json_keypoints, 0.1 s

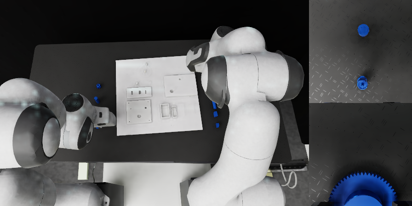R 565 -318 26, 0 0 -100, 3 -100 0, 47. L 297 222 61, -1 1 -100, 3 -100 -1, 33. Camera 15 -39 1057, 35 0 -94, -4 -100 -1
{"right": {"points": [565.7, -318.3, 145.6, 564.3, -284.3, 25.7, 566.2, -351.8, 25.5]}, "left": {"points": [297.3, 221.2, 180.9, 297.4, 195.2, 60.8, 295.8, 248.5, 61.1]}}

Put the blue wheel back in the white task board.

{"right": {"points": [565.7, -318.2, 145.6, 564.9, -305.9, 25.6, 565.6, -329.9, 25.6]}, "left": {"points": [297.2, 221.2, 180.9, 297.4, 195.3, 60.8, 295.8, 248.5, 61.1]}}
